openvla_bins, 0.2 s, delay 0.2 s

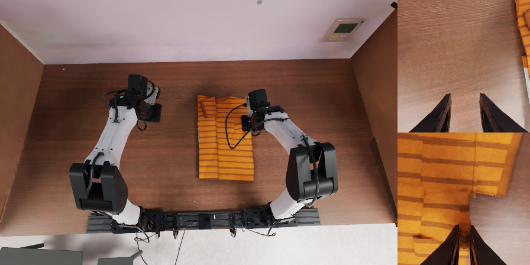R 221 -33 916, 1 9 100, 100 -10 0, 12. L -176 -73 836, 12 2 99, 99 11 -12, 32. Camera 901, 1 -36 -93

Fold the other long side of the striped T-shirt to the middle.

108 123 112 129 140 123 0 128 128 128 128 128 128 88
